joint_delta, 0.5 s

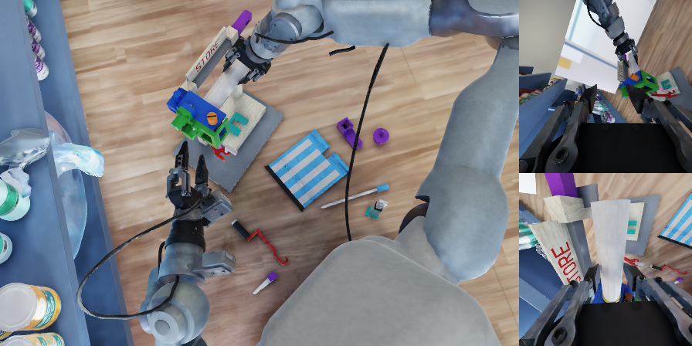R joints 48 26 -103 94 -157 2 39, 536 -302 364, 33 31 -89, -91 -16 -39, 42. L joints 61 -65 1 -137 45 20 41, 408 -82 541, 67 -71 -22, -47 -17 -87, 53. Camera 116 44 1433, 19 -20 -96, -72 -69 0

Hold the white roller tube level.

R502499498502501500497523 L500500500500500500500499
